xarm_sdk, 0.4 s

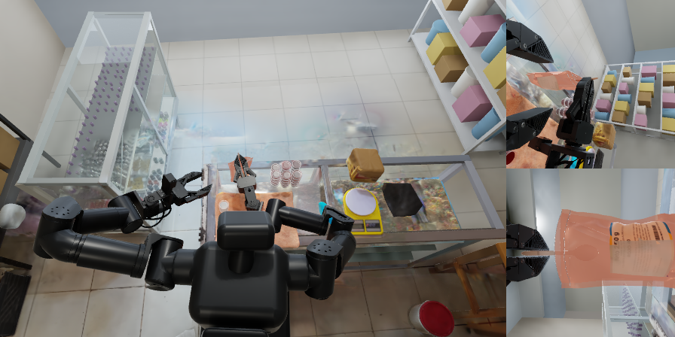R 515 51 219, 95 30 -3, -30 95 0, 7. L 383 180 253, 63 -68 -37, -74 -68 0, 66. Camera -146 -36 1357, 47 2 -88, 5 -100 1
right.set_servo_cartesian([514.9, 51.0, 218.8, -172.7, 88.0, -155.0])
right.set_gripper_position(56)
left.set_servo_cartesian([382.8, 180.4, 253.5, 179.9, -68.1, -47.2])
left.set_gripper_position(546)

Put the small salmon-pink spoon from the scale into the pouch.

right.set_servo_cartesian([514.1, 51.7, 218.3, -169.3, 88.4, -151.1])
right.set_gripper_position(167)
left.set_servo_cartesian([382.7, 180.5, 253.3, 179.8, -68.0, -47.1])
left.set_gripper_position(552)
